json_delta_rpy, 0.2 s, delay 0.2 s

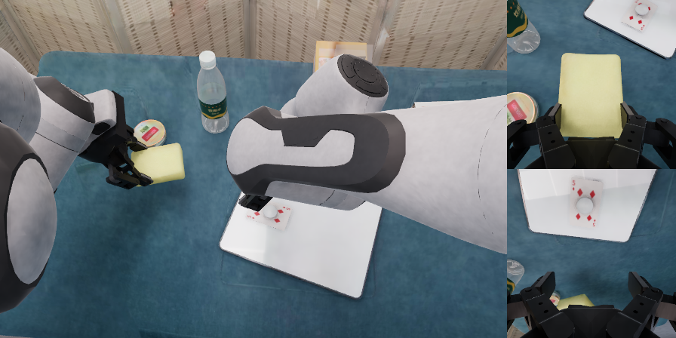R 462 62 156, 4 41 -91, -99 11 1, 85. L 506 278 98, 16 -47 -87, -95 -32 -1, 62. Camera 90 18 832, 50 5 -86, 10 -99 0

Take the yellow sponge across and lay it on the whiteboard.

{"right": {"grip": 0.99}, "left": {"position": {"x": -9.4, "y": -26.4, "z": 5.0}, "rotation": {"roll": 0.0, "pitch": -0.1, "yaw": -4.4}, "grip": 0.26}}
